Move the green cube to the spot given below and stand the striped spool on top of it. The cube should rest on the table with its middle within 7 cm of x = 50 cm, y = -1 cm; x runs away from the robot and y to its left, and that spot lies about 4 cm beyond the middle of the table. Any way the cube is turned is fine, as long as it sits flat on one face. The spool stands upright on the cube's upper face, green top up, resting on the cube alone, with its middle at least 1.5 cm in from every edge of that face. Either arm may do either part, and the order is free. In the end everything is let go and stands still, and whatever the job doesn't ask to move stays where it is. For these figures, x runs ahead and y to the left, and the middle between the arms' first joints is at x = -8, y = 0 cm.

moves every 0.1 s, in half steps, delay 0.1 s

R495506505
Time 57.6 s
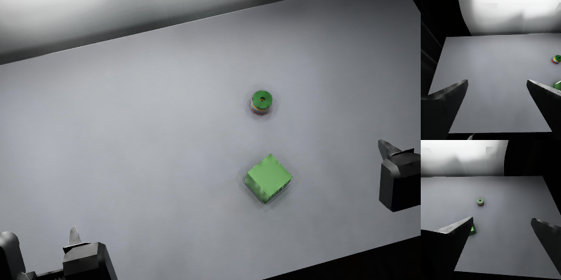C568 R568618298479565573597503526086 L450620266482566573597501523087

R476526515498492500500
R452554527497484497500
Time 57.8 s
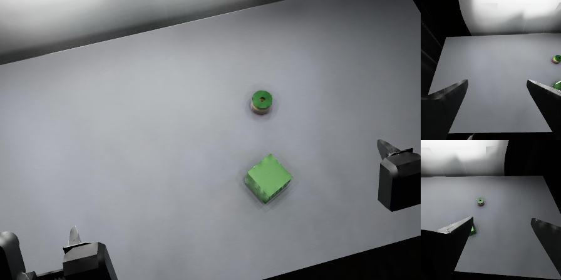C568 R567619299478565573596503526086 L450620266482566573597501523087

R432582535497478497500
R416600533497476497500
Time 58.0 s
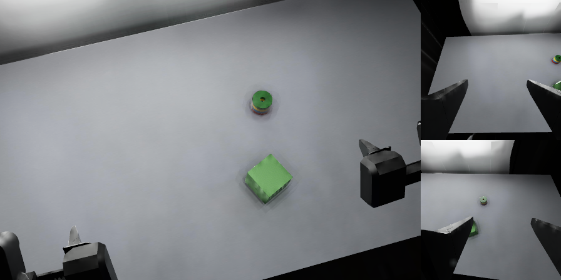C568 R562625302475566571595502532086 L450620266482566573597501523087

R408616523495474497500
R405622508495470497500
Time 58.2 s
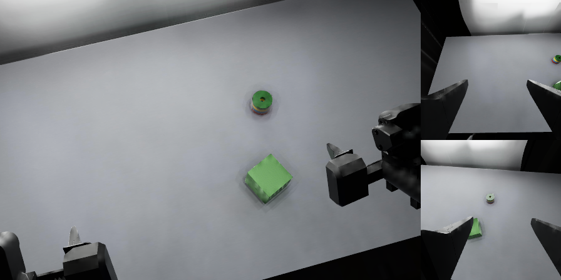C568 R553636305469567567592502540086 L450620266482566573597501523087

R411622495497470497500
R420612483497474497500
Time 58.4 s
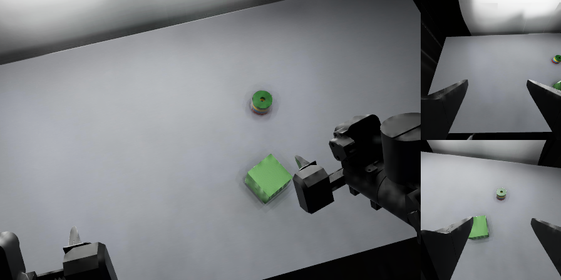C568 R544649305463569563587502549086 L450620266482566573597501523087

R434598476497478497500
R452576476499482498500
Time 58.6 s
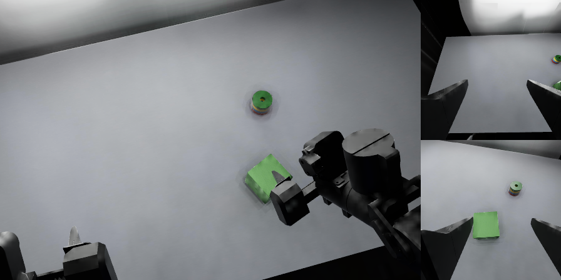C568 R536660303459570558583502556086 L450620266482566573597501523087

R473546483499488498500
R489518493
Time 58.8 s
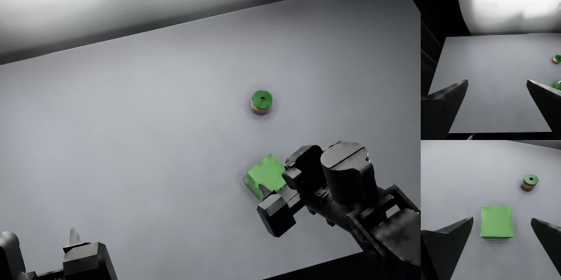C568 R532666300456571555579501561086 L450620266482566573597501523087

R497502497
hold
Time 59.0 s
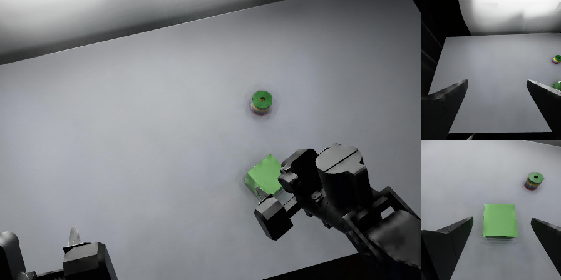C568 R531668300456571555579501562086 L450620266482566573597501523087

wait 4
R497510505
R492522508
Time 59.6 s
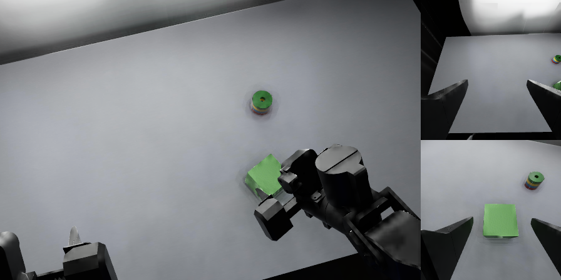C568 R531668300456571555578501562086 L450620266482566573597501523087

R489526510
R490526508
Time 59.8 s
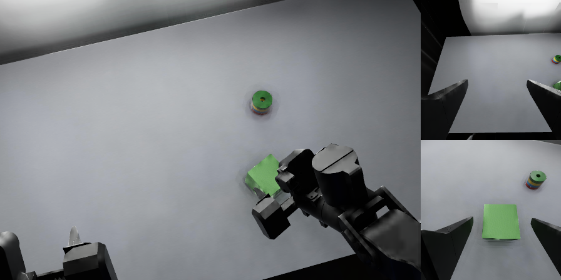C568 R530670301456571555578501562086 L450620266482566573597501523087

R492526508
R494524509502502500500
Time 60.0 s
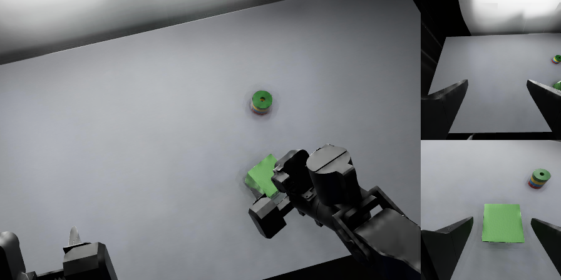C568 R529673302455571554578501562086 L450620266482566573597501523087

R492520508
R494520507
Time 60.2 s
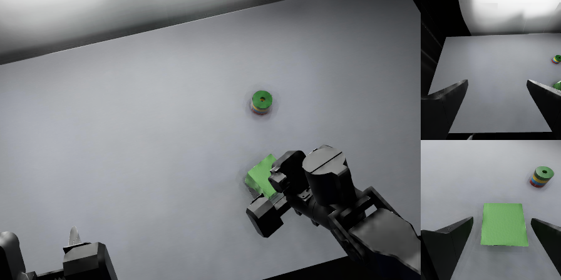C568 R529675302456571555578501562086 L450620266482566573597501523087

R494518507
R494514507
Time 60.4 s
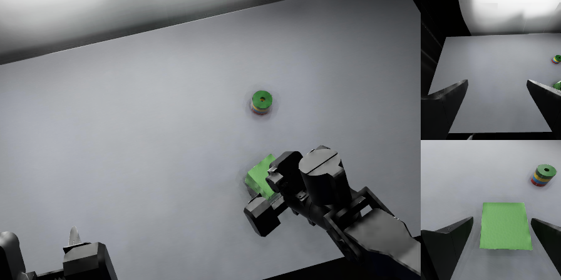C568 R528677303456571555579501562086 L450620266482566573597501523087

R495510505500500500486
R497508505500502500486
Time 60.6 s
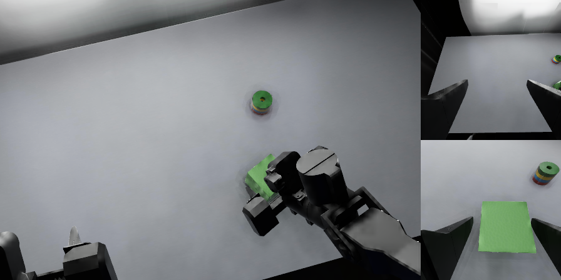C568 R528679303456571555579501562081 L450620266482566573597501523087

R497504503500502500460
R500502502500500500460
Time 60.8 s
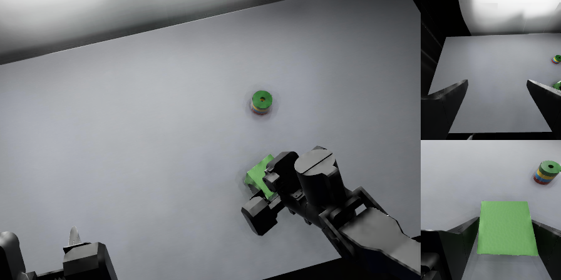C568 R528680304456571555579501562064 L450620266482566573597501523087

R500498502500500500460
R500500502500500500460
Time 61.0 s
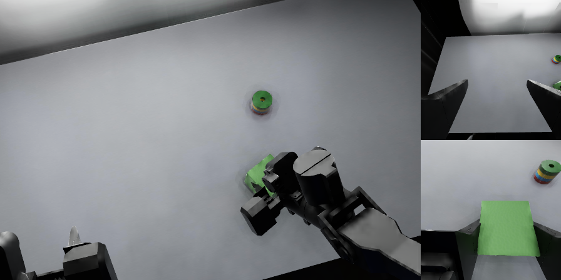C568 R527680304456571555579501561049 L450620266482566573597501523087

R498498501500500502460
R500500500500500500460
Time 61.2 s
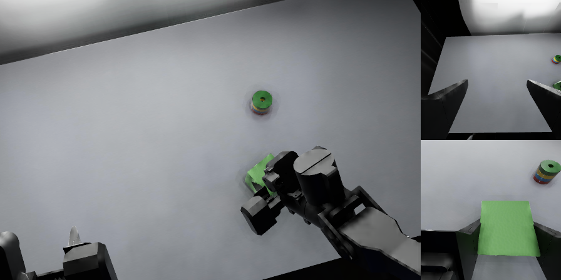C568 R527680304456571555579501561049 L450620266482566573597501523087

R500488500
R500476500
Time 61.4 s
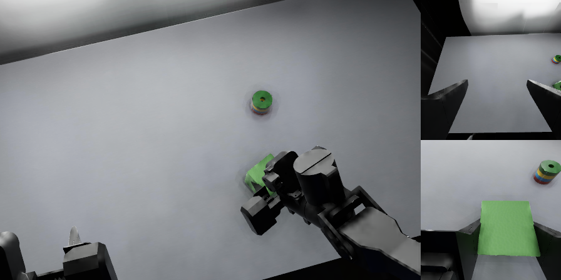C568 R527680304456571555579501561049 L450620266482566573597501523087

R500470500
R501468502
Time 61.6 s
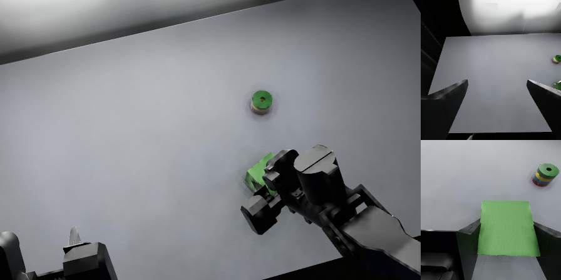C568 R527677304456571555579501561049 L450620266482566573597501523087

R500478500
R498492500
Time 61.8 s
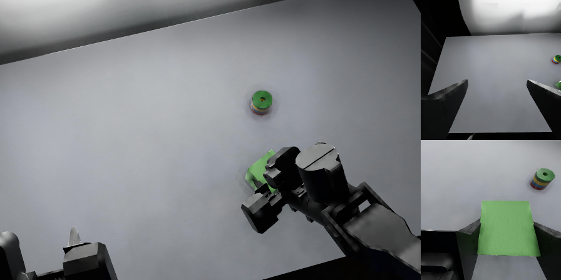C568 R527674304456571555579501561049 L450620266482566573597501523087

hold
hold
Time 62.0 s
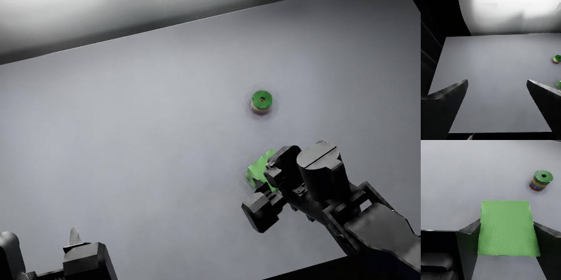C568 R527673304456571555579501561049 L450620266482566573597501523087

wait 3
R497498503
R490496516
R474492531
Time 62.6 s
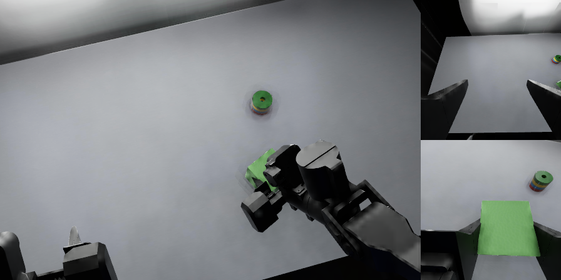C568 R527673305456571555579501561049 L450620266482566573597501523087

R462492544
R454488555
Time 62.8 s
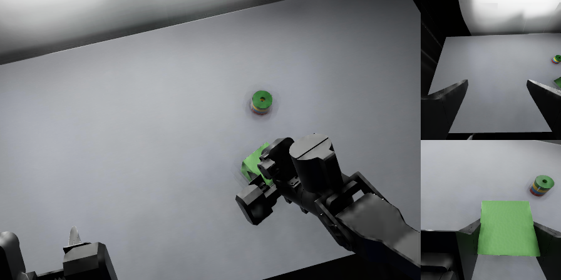C568 R524673308456571555579501561049 L450620266482566573597501523087

R448492559
R443494564
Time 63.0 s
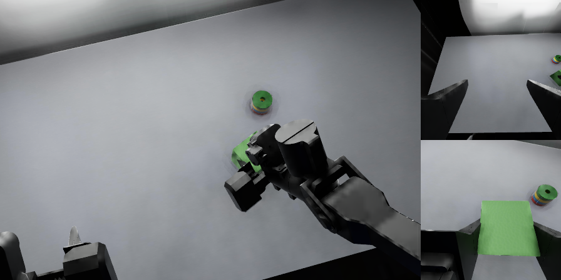C568 R519672314456571555579501561049 L450620266482566573597501523087

R439496565
R440502561
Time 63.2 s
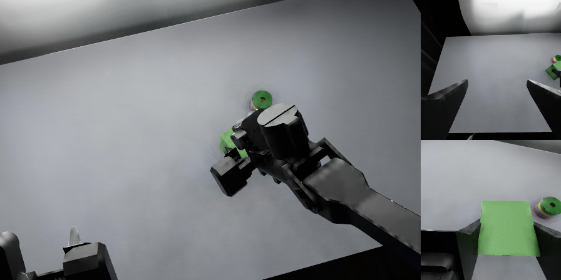C568 R513672320456571555579501561049 L450620266482566573597501523087

R443504558500502500490
R448510551
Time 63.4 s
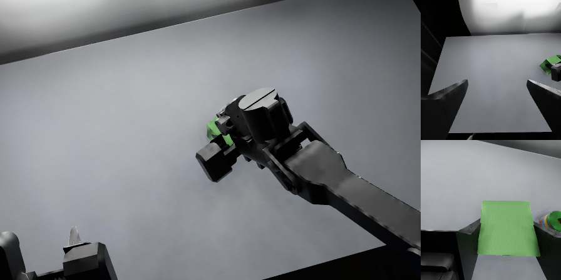C568 R507672326457571555579501561049 L450620266482566573597501523087

R454508544
R465508535
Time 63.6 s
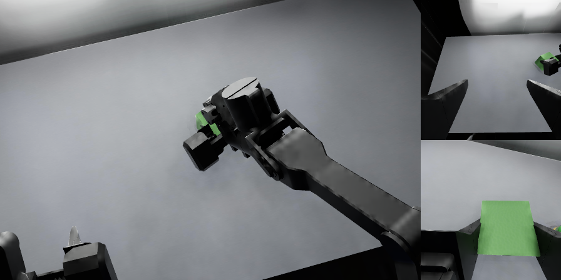C568 R502674331457571555580501561049 L450620266482566573597501523087

R472508524
R484504515
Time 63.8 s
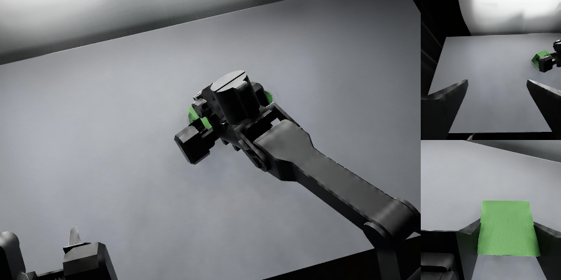C568 R499675335457571555579501561049 L450620266482566573597501523087

R493502504
hold
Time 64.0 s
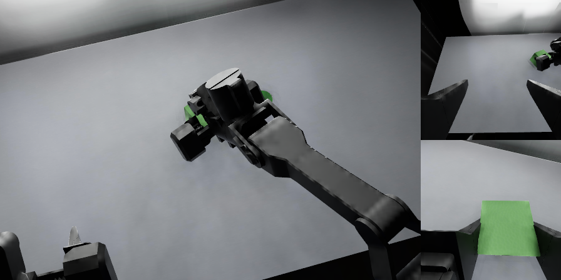C568 R498675336457572555579501561049 L450620266482566573597501523087

hold
hold
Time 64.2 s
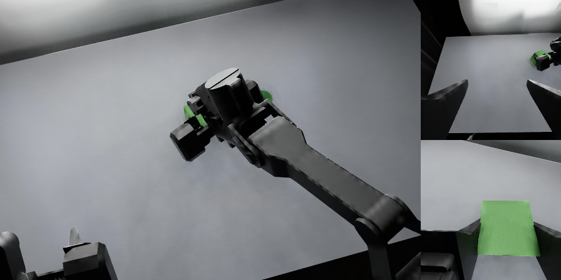C568 R498675336457572555579501561049 L450620266482566573597501523087

hold
R500512500
R500524500500502500490
R500520500
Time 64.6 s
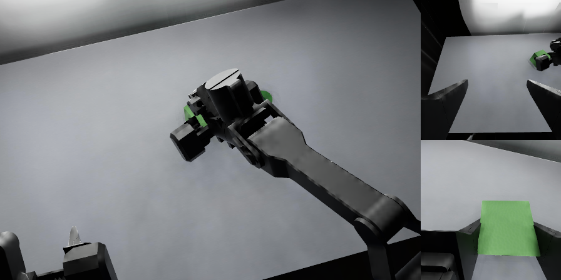C568 R498677336457571555580501561049 L450620266482566573597501523087

R500516500
R500508500
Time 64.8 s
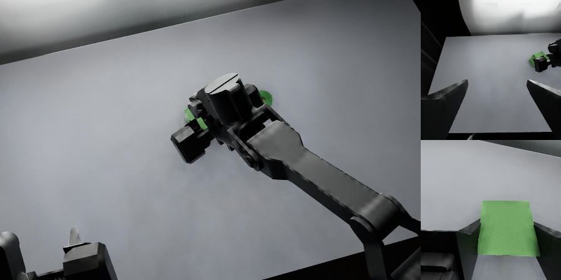C568 R498679336458572556580501560049 L450620266482566573597501523087

R500508498
R500506498
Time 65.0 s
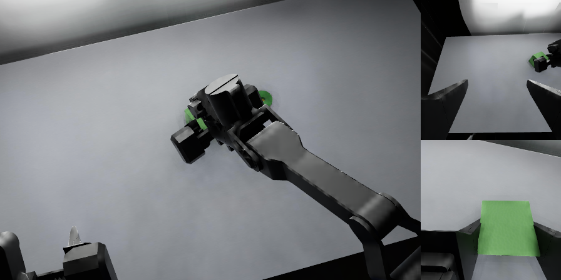C568 R498679336458571556580501560049 L450620266482566573597501523087

R500502500500500500525
R498500500500500500525
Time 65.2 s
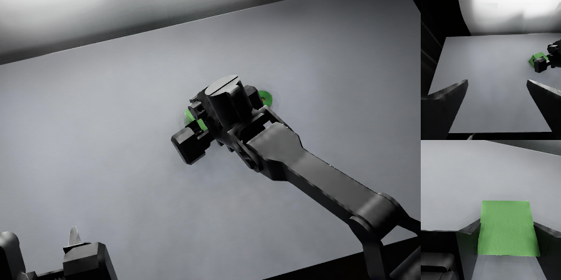C568 R498680336458571556580501560050 L450620266482566573597501523087

R498500500500500500523
hold
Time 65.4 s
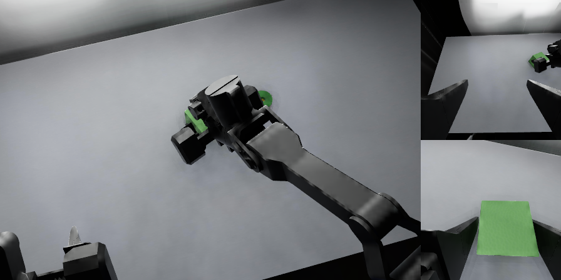C568 R498680336458571556580501560072 L450620266482566573597501523087

hold
hold
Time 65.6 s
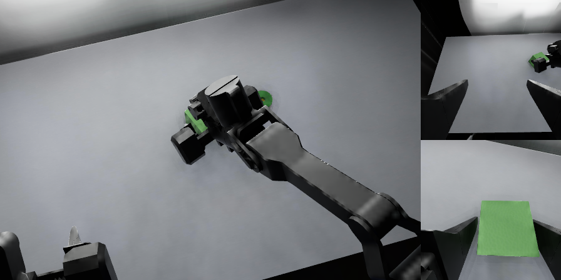C568 R498680336458572556580501560072 L450620266482566573597501523087

hold
hold
R500488498500500500513
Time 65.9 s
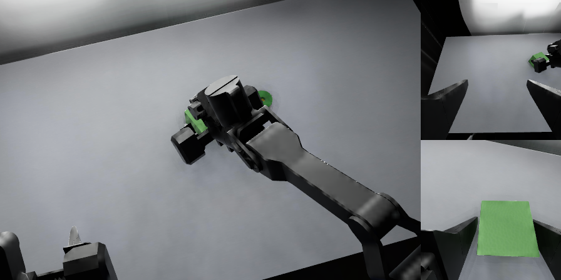C568 R498680336458571556580501560072 L450620266482566573597501523087

R503476497500500500513
R503468497500500500506
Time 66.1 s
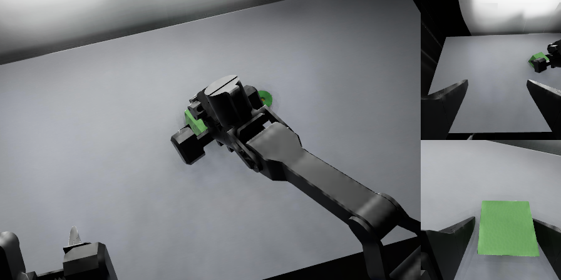C568 R498679335458572556580501560084 L450620266482566573597501523087

R503468497
R503470495
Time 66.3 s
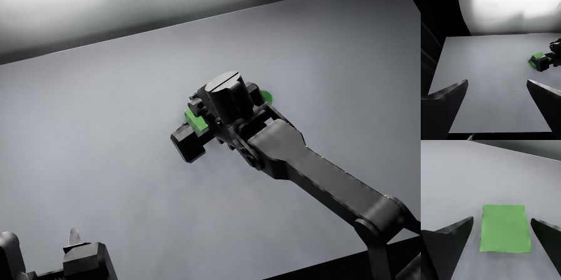C568 R498676335458572556580501560086 L450620266482566573597501523087

R503470495
R505472497
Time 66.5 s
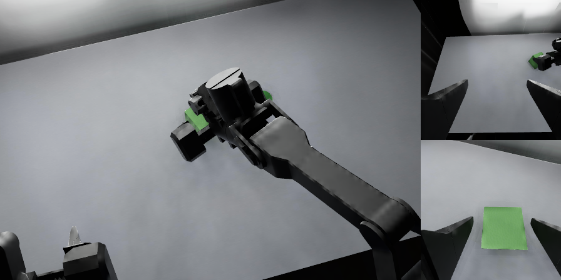C568 R498673335458572556580501560086 L450620266482566573597501523087

R505470497
R503470497
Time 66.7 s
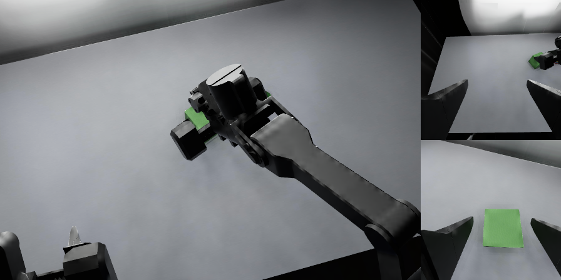C568 R499670334458572556580501560086 L450620266482566573597501523087

R503470497
R503470497
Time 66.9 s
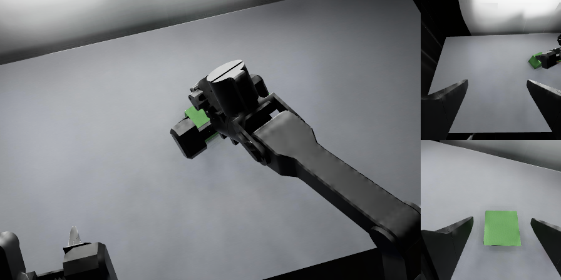C568 R499667334458572556580501560086 L450620266482566573597501523087

R503470495
R503470495
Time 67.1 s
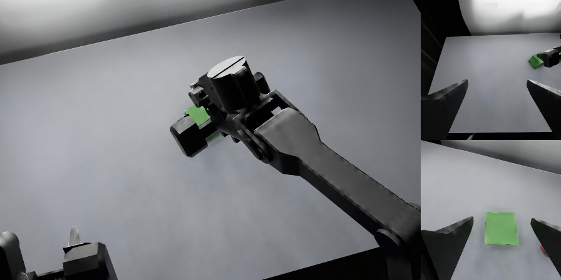C568 R499664334458572556580501560086 L450620266482566573597501523087

R503470495
R503482497
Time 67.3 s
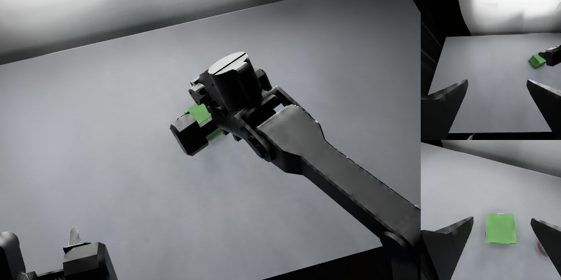C568 R499661333458572556580501560086 L450620266482566573597501523087

R500494500
hold
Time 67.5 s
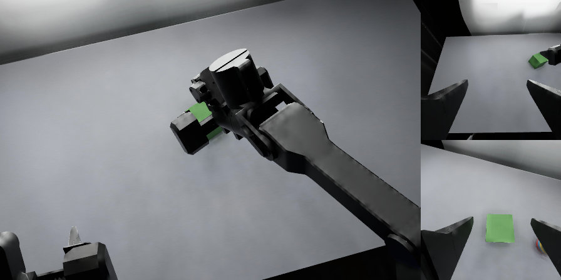C568 R499659333458572556580501560086 L450620266482566573597501523087

hold
hold
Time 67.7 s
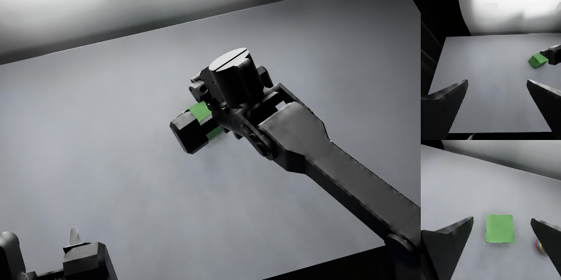C568 R499659333458571556580501560086 L450620266482566573597501523087

hold
R518510509500504500500
R563536530500512500500
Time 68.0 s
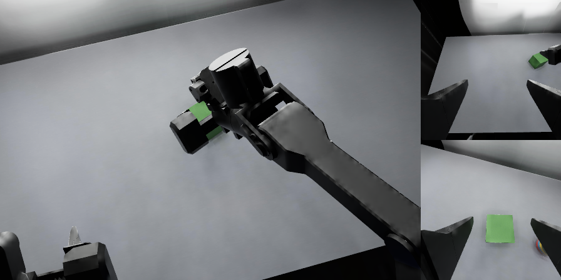C568 R500659333458572556580501560086 L450620266482566573597501523087

R617562551500524500500
R647574554500530500500
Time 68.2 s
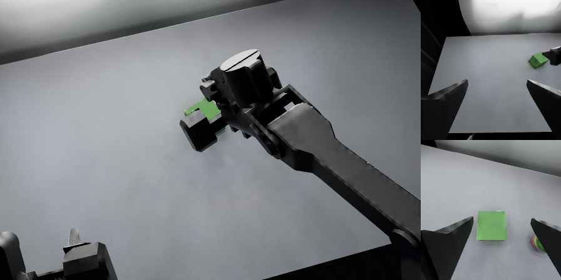C568 R507664337461572558583501555086 L450620266482566573597501523087

R643570539500526500500
R598546520500518500500
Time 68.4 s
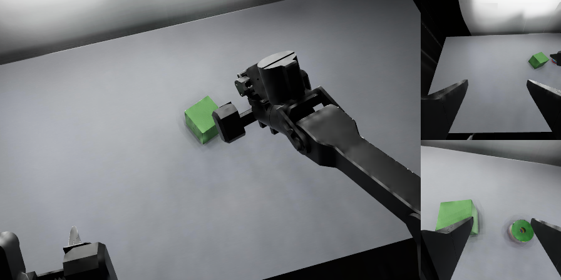C568 R523671342468572562589501546086 L450620266482566573597501523087

R542520506500508500500
R506500499
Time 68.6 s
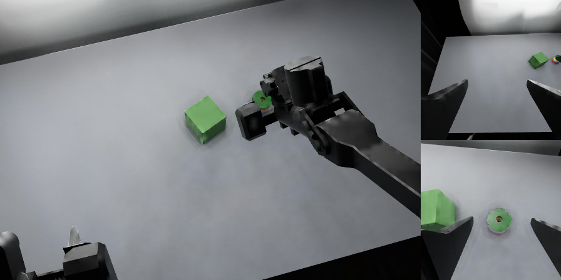C568 R531676343471572563591501541086 L450620266482566573597501523087

R498496500
hold
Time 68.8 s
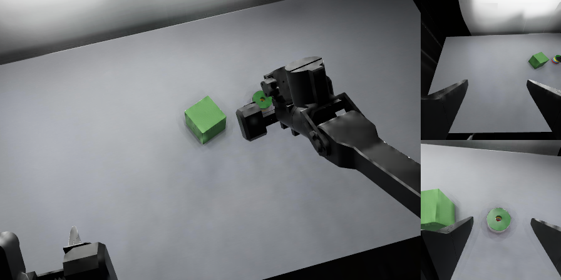C568 R531675343471572564591501541086 L450620266482566573597501523087

hold
R497508505500500500487
R491518510500498500487
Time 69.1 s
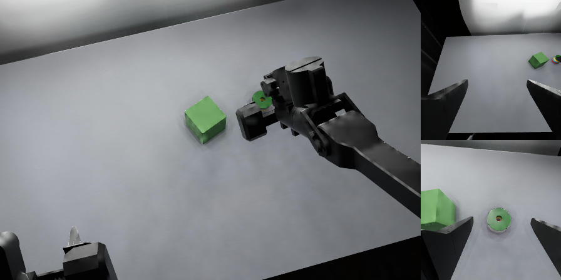C568 R531675343471572564591501541081 L450620266482566573597501523087

R488526514
R490526514
